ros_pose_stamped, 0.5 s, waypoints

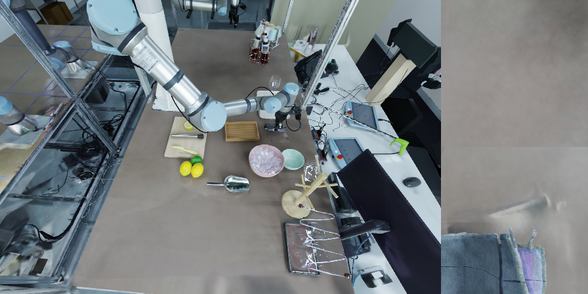R 740 -318 73, 0 -1 -100, -5 -100 1, 9. L 430 841 186, -2 -4 -100, 48 -88 2, 88. Camera 427 -1132 991, -3 58 -82, 100 6 1
right_pose: {position: {x: 0.7398, y: -0.3184, z: 0.0735}, orientation: {x: 1.000, y: -0.023, z: -0.001, w: 0.004}}
right_gripper: {position: 0.0090}
left_pose: {position: {x: 0.4305, y: 0.8413, z: 0.1862}, orientation: {x: 0.969, y: 0.247, z: -0.015, w: 0.014}}
left_gripper: {position: 0.0876}

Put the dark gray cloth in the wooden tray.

right_pose: {position: {x: 0.7309, y: -0.3075, z: 0.1706}, orientation: {x: 1.000, y: -0.022, z: 0.001, w: 0.002}}
right_gripper: {position: 0.0004}
